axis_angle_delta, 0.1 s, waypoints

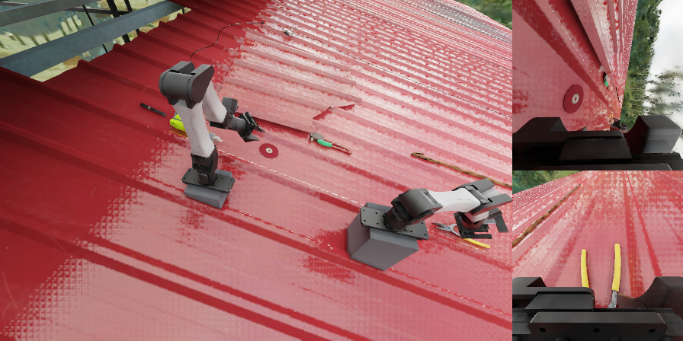R 290 -846 -246, 26 -64 -72, -96 -13 -24, 74. L 289 199 120, 64 -54 -55, 29 -50 82, 46. Camera -421 19 717, 63 18 -75, 27 -96 0

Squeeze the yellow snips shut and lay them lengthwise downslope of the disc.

right position: -0.5 0.5 -0.9; rotation: 0.78 0.56 -0.27 0.5; gripper: 7.4
left position: 0.0 0.0 -0.1; rotation: 0.09 0.26 -0.96 0.3; gripper: 4.5
